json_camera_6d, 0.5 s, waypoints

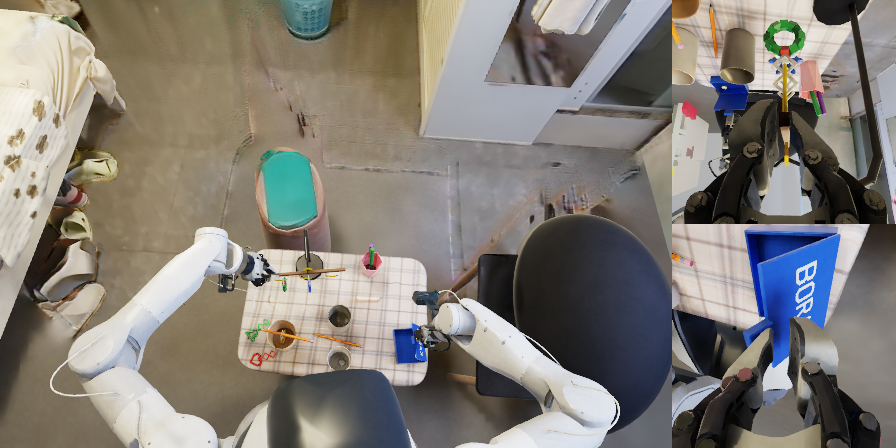R 252 344 1296, -27 42 87, 96 7 26, 11. L -184 147 1238, 49 33 81, -8 -90 42, 8. Camera 1433, 2 -42 -91
{"right": {"position": [0.252, 0.344, 1.296], "rotation": [-0.048, -0.906, 0.421, 0.963, 0.070, 0.260], "gripper": 0.011}, "left": {"position": [-0.184, 0.147, 1.238], "rotation": [-0.871, 0.269, 0.412, -0.081, -0.904, 0.420], "gripper": 0.008}}

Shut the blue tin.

{"right": {"position": [0.195, 0.365, 1.328], "rotation": [-0.059, -0.903, 0.425, 0.968, 0.052, 0.244], "gripper": 0.010}, "left": {"position": [-0.184, 0.146, 1.238], "rotation": [-0.871, 0.269, 0.412, -0.081, -0.904, 0.420], "gripper": 0.000}}
